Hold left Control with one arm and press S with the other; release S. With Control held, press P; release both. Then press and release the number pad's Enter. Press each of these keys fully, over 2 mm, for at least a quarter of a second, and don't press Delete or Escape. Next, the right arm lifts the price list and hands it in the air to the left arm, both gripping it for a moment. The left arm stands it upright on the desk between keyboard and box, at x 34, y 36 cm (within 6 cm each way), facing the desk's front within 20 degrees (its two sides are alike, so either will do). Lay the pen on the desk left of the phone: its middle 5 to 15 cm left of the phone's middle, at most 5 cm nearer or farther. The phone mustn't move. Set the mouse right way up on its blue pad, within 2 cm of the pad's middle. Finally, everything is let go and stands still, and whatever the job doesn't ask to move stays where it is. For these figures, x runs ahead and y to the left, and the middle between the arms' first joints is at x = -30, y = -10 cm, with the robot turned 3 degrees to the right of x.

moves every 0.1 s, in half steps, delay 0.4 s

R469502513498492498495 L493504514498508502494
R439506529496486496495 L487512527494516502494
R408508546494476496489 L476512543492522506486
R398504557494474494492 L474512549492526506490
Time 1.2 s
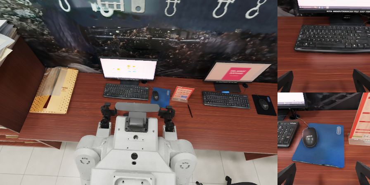C560 R564801385501538592600503498089e554788228 L446803391505539592600499495089e444789233

R393504561494472492487 L476512551490528506485
R391502563494472492492 L472514549490526506491
R395502563494472492487 L472512551490526506485
R397502563494472492492 L472514549490526506490
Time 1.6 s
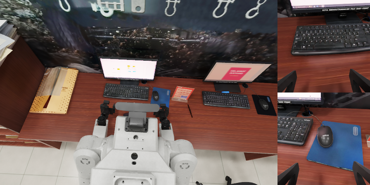C560 R546803392488542590599502512076e556791235 L443804398518543589598501480073e433791241

R395504563494472494488 L470514551492526508484
R393504565494474494493 L470514551492526508490
R395502567494474492487 L472514551490528506485
R393500565494472492492 L472512551490528506491
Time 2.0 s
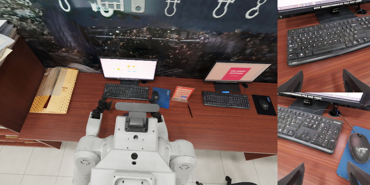C560 R522806402472548583594499533058e559796251 L439806407533549581592502461053e416791255

R391498567496472492487 L468510553492526506485
R389500569496472494492 L468510553494524506491
R385500569494472494487 L470510553492526506485
R385500569494472492492 L470510553492526506490
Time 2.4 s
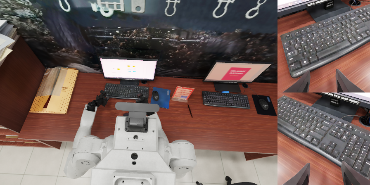C560 R502808410459553574587498549044e559798269 L435809415545554571584502445035e402788268

R381498569494472492488e460470634 L468510551492524508488
R375498572494470492493e454460636 L468512549494524508495
R371498574492470494488e446450641 L476520537494518506493
R365496576494468494492e440438647 L479526529496508502500
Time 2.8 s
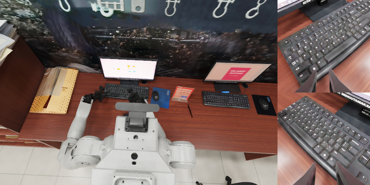C560 R478811421447558561574498567025e555796292 L431812425557560556569501428012e390781286

R369496576494468494493e436428643 L489528517
R369496574494468494500e428416641 L502538502
R395510561494474494494e437426613 L504536496
R420524550496480496500e446438586 L504530496
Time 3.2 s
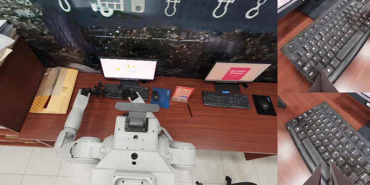C560 R458814431440564548562499579008e547790313 L425812434561563547560502420000e385776299

R455530532498490498500e466460552 L502524498
R487526517 L502524498
R502526504 L504522496
R506528504 L504520496
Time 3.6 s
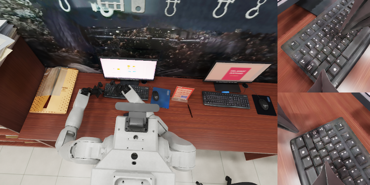C560 R440818439435567536548501588000e540782329 L425818434562564546559501419000e386777301

R502512504 L502514498
R500502504e508496508 L500512498
R498496504e508496508 L502508498
R502494508 L502508498
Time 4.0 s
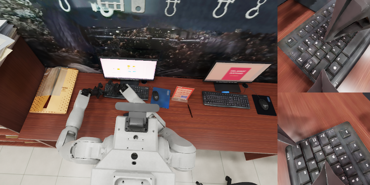C560 R438823441434567534547502588000e536778333 L425821434562564546559500419000e387777301

R511492516 L502508498
R509492514 L502506498
R502496506 L500504498
hold
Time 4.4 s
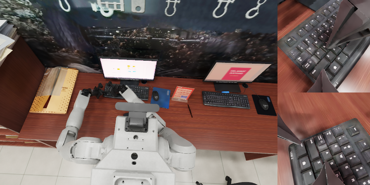C560 R436824439433567533546503589000e537778334 L425821434562564546559500419000e387777301

hold
hold
L500506498
L500512496
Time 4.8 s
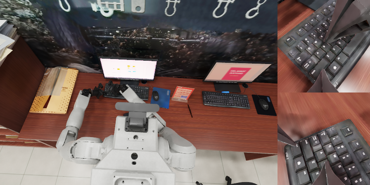C560 R438824441434567534547501588000e537778334 L425822434562564546559500419000e387777301

L500514496
L502514494
L502516494
L500516492
L500514494
L500512496
L500510500
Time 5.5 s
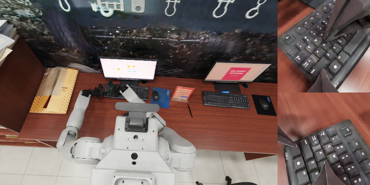C560 R438824441434567534547501588000e537778334 L425824433562564546559500420000e387778300

L502510500
L502508500
L502508500
L500510500
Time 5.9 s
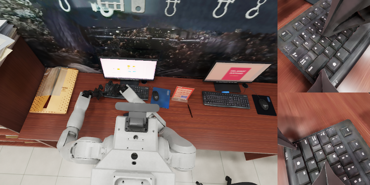C560 R438824441434567534547501588000e537778334 L425826432562564546559500420000e388778300

L500512498
L500500500
L500500500
hold
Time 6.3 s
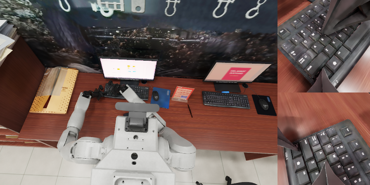C560 R438824441434567534547501588000e537778334 L425827432562563546559500419000e388778300

hold
L500504500
L500506500
L500504498
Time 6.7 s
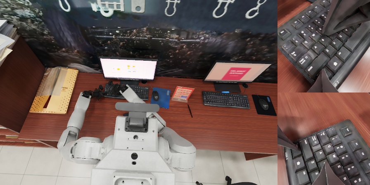C560 R438824441434567534547501588000e537778334 L425827433562563546559500419000e389778300

L500506498
L500504500
L500504500
L500504498
L500504498
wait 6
R500504500
R498508500
R498512500
R498512500
R496508498e508496510
R496508498e513494511
R500506502
R508510508
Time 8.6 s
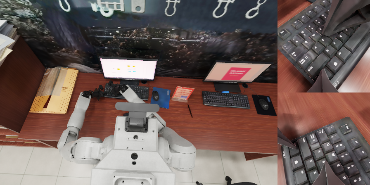C560 R438825441434567534548501588000e537777334 L425827433562563546559501419000e389778300

R506512504
R506514500
R504514500
R500500500
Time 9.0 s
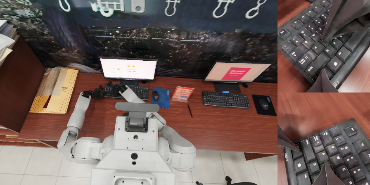C560 R436826440434567534547501588000e537777335 L425827433562563546559501419000e389778300

R500500500
hold
R500504498
R502506498
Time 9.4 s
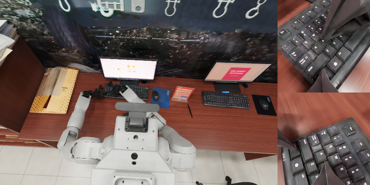C560 R437827441433566534547501588000e537776336 L425827433562563546559501419000e389778300

R502508500
R502506500
R502506500
R502506498
R502506500
R502506500
R502504500
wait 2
R510470500502502500500
R520436499502506500500
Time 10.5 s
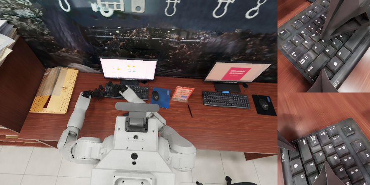C560 R436827441434566535547501588000e538777336 L425827433562563546559501419000e389778300

R564436499502510502500
R606454503502512504500
R636484500500512500500
R644504498498512498500
R612504495498510500500
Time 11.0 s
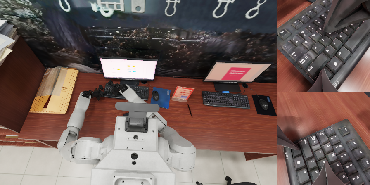C560 R439820441435567537549500587000e541778334 L425827433562563546559501419000e389778300

R584498494500506502500
R542510492
R518524493
R504528494
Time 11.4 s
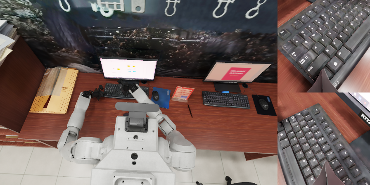C560 R464816442439567543557499582000e557783329 L425827433562563546559501419000e389778300

R498526492
R494512494
R492500494
R492492496
